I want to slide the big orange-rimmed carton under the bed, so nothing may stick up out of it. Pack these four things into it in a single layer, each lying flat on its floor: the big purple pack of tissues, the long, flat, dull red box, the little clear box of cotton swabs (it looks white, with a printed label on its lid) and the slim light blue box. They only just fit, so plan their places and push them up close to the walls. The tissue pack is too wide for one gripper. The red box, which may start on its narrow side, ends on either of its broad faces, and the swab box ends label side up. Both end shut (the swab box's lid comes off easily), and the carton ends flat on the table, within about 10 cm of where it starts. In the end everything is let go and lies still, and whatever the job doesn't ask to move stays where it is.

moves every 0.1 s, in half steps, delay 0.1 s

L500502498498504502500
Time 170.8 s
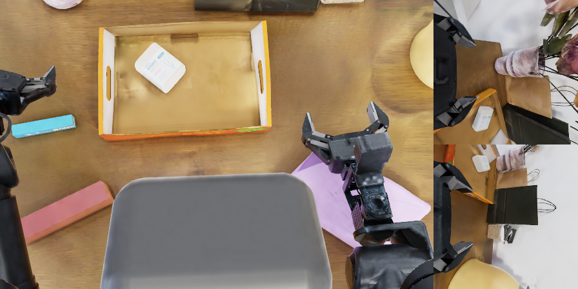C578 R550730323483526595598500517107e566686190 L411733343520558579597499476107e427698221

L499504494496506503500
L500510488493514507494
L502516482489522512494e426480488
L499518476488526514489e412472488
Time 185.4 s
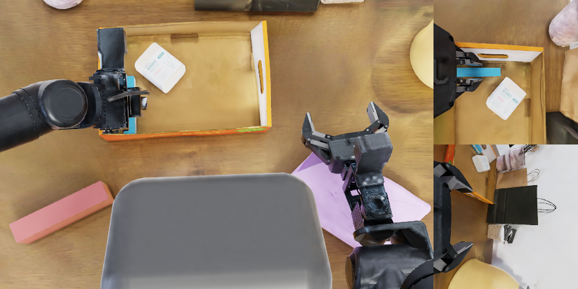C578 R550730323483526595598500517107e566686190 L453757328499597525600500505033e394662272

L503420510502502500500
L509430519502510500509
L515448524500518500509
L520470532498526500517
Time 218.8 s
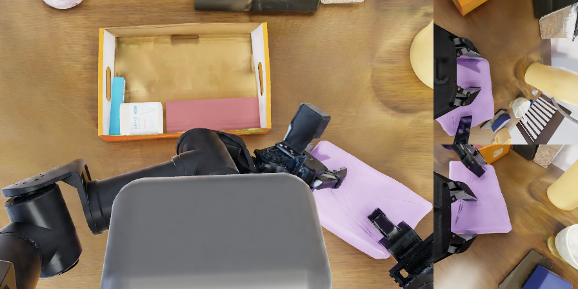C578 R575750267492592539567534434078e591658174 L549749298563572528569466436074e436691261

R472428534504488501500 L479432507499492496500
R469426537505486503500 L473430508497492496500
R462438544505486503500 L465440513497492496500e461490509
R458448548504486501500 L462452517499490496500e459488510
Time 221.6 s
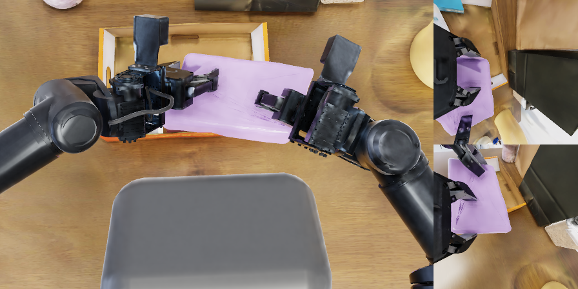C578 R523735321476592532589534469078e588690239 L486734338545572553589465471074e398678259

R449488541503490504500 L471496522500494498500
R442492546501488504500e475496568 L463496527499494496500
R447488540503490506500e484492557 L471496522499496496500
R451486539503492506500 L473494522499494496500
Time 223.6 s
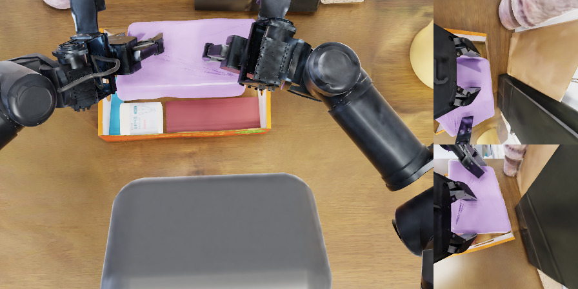C578 R502735342471591529592535483078e574686266 L464734353537572559593466484075e392673258

R486492498 L514496496
R486492498 L514496496
R486492498 L514496496
R486492498 L514496496
R486492498 L514496496
R486492498 L512496496
R486492498 L512496496
R486492498 L512496496
R486492498 L512496496
R486492498 L512496496
R485494496503498504500 L512496496502502498500
R483496496506498503500 L512498496506502497500
R483500494511500505500 L509502495510504497500
R483504490511500505500 L509506491512504496500
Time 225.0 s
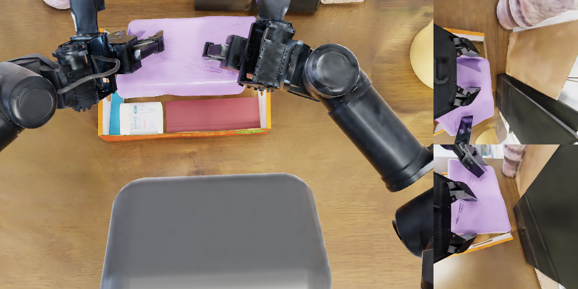C578 R502735343472590533592535484078e575687265 L464733354538569562592466482075e392673257

R483512492508498503500 L511516490508504497500
R483518496506498503500 L511526492504504497500
R482518502 L510526499
R485518508 L510524503
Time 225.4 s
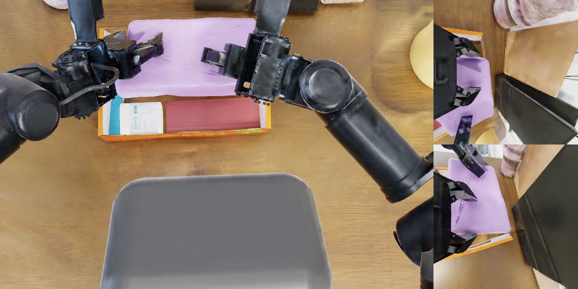C578 R502739342473589538593535485078e575688263 L464737354538566565592466480075e392675256

R484512512 L511520507
R484508512 L511518509
R482512504 L511522505
R482518500 L510526499
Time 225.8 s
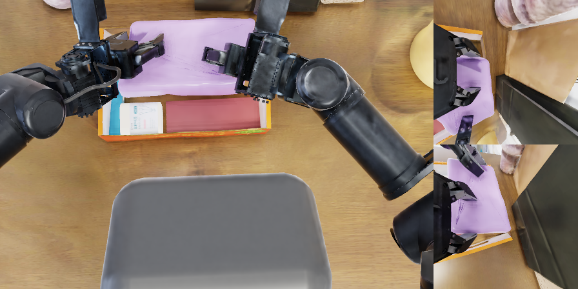C578 R502743345473589538593535485078e574688264 L464742356539566565592466480075e395676257

R481522497 L509528495
R483522496 L511528492
R483512496 L511522492
R483508496e501496506 L511518492
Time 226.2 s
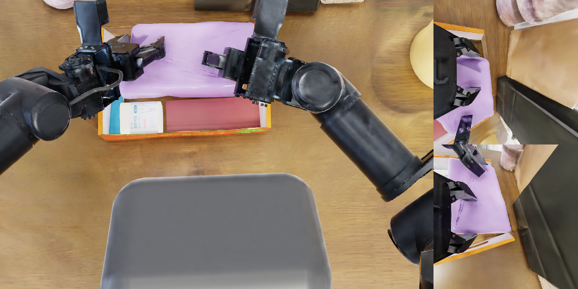C578 R502749345473589537592535485078e573688264 L463747357538566565592466480075e397678257

R483508496e501496506 L511516492
R486508498 L513518492
R486508500 L513518492
R486502500 L511512492
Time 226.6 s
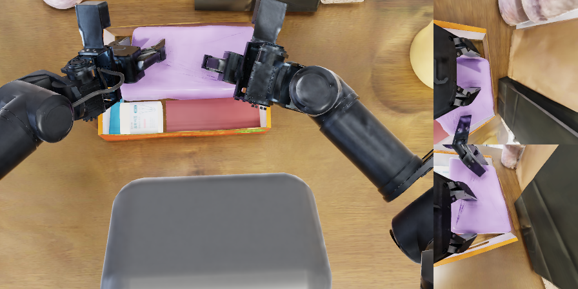C578 R502752344473589537593535485078e573688265 L464749357539565565592466480075e398678257

R484500498 L511512492
R482504500 L511514492
R482502498 L509512491
R484494498 L511506492
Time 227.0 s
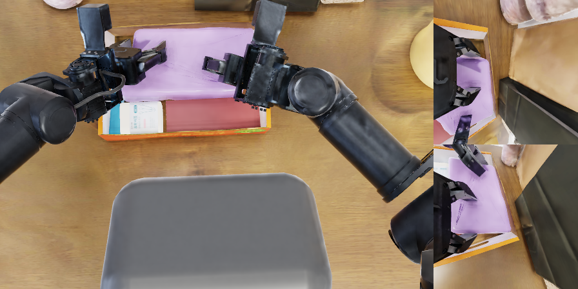C578 R502754344473589537593535485078e573688265 L464751356539566565592466480075e398679257

R484492498 L511504492
R484492498 L511502492
R484492498 L511502492
R484492498 L511502492
R484492498 L511502492
R484492500 L511502492
R486492500 L511502492
R486494498 L511502492
R486494498 L511502492
R486492500 L511502492
R486492500 L511502492
R486494498 L511502492
R486494498 L511502492
R486492500 L511502492
R486492500 L511502492
R488492498 L509502493
R488492498 L507502493
R494492499 L505500495
R498492498 L501500496
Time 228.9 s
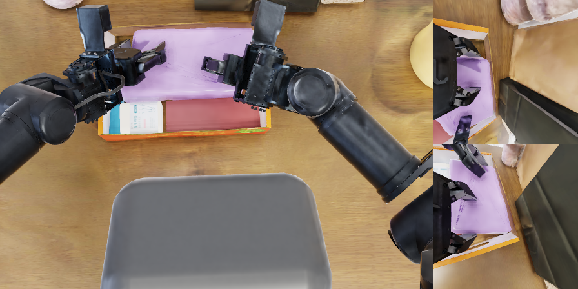C578 R502753344472588537592535485078e573688264 L463751356539565565592466480075e398679257

R500492498 L499498496500502498504
R502492498 L495498497
R504486497 L496490499
R504480497 L496484499
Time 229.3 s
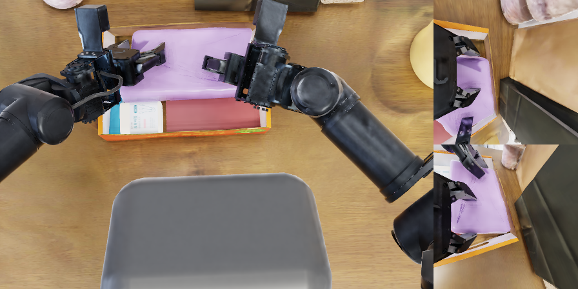C578 R502751344471588538592537486078e574687264 L463751356540565564591465479078e397678257

R504460497 L496464503
R504446497 L496448503
R514446486 L489440495
R522450469 L482442484
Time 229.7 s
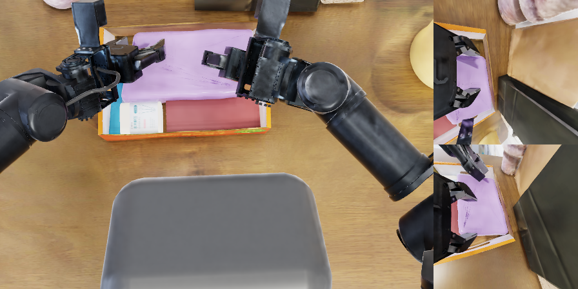C578 R502741343470588538592538486077e577687263 L463742355541565564591464479079e393675256

R527466450 L475456465
R530478439 L473470449
R530488441 L475482451
R525492450 L478486457
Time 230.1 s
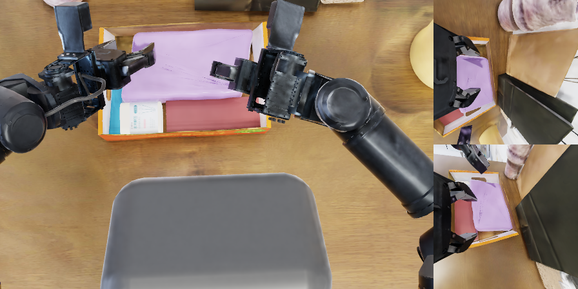C578 R507734333470587538592538487077e584687256 L459734347541565564591464478079e386671250

R522494457 L479488463
R519494463 L482492468
R518496471 L484494474
R515498478 L485494480
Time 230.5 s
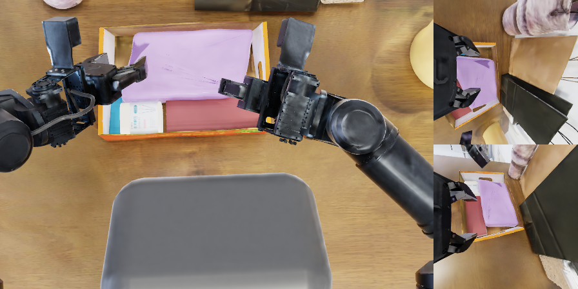C578 R510732325470587538592538487077e589687250 L456732340541565564591464478079e381667245

R514500482 L488496486
R512500484 L490496487
R510498486 L490498487
R510498486 L488498489
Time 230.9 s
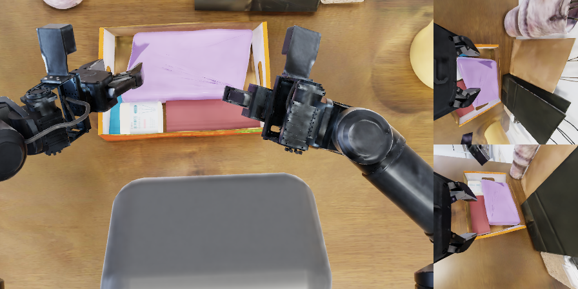C578 R511732322470588538592538486077e591687247 L455731338541565564591464478079e379665244

R510498486 L490496489
R510500486 L490496489
R507502493 L493500495
R506504497 L494500499
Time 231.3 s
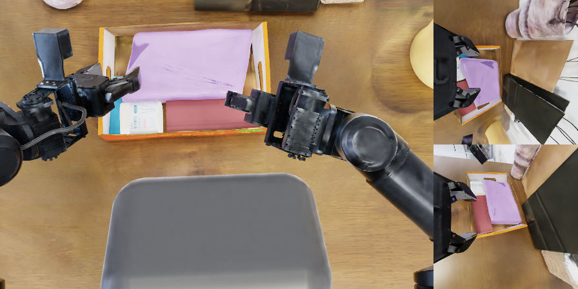C578 R512731320470588538592538487077e592686246 L454730336541565564591464478079e378664242

R506502499 L494500501
R506502499 L496500501
R506502501 L496500501
R506502501 L496500501
R506502499 L496500501
R504502499 L496500501
R504502499 L496502501
R504502499
R504502501
R504502501
R504502499
R504502499
R504502499
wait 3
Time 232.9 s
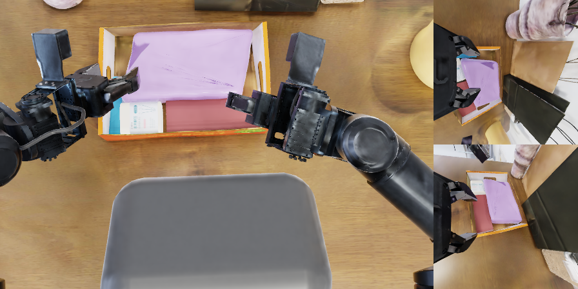C578 R513731320470588537592537486077e593686245 L454730336540565564591465479079e378664242

hold
hold
hold
hold
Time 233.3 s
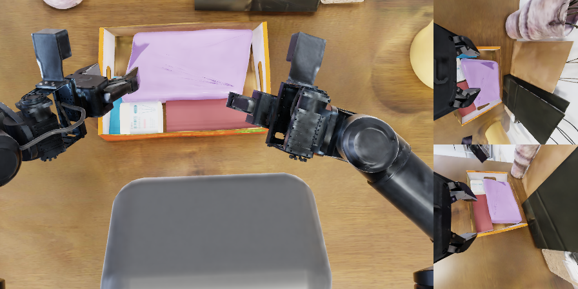C578 R513731320470588537592537486077e593686245 L454730336540565564591465479079e378664242

hold
hold
hold
hold
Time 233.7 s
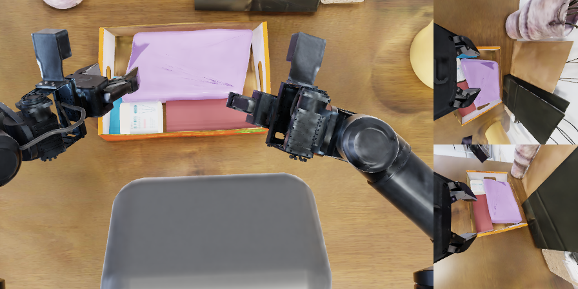C578 R513731320470588537592537486077e593686245 L454730336540565564591465479079e378664242

hold
hold
hold
hold
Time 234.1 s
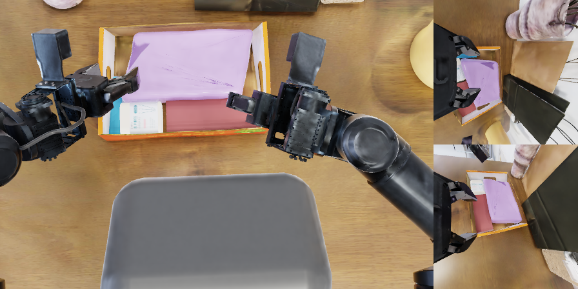C578 R513731320470588537592537486077e593686245 L454730336540565564591465479079e378664242

done
